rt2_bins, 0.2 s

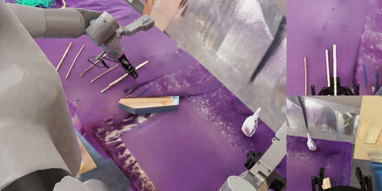R 457 -223 211, 80 12 -59, 14 -99 -2, 70. L 452 331 37, 35 3 -94, 8 -100 0, 4. Camera 10 -340 940, 37 49 -79, 80 -60 0

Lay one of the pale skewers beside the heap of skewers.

0 128 128 128 128 128 128 0 125 129 126 128 129 130 255
